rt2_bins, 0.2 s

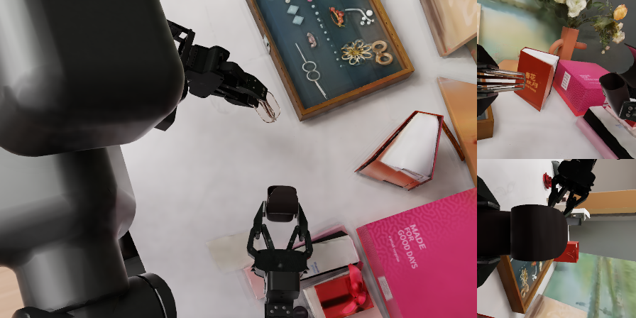R 257 -133 177, 34 92 -21, 94 -35 1, 49. L 279 68 193, 73 -55 -40, -48 -1 -88, 21. Camera 155 -214 1190, 6 18 -98, 95 -31 0

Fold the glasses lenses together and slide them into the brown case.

0 128 128 128 128 128 128 244 130 130 137 145 118 106 255
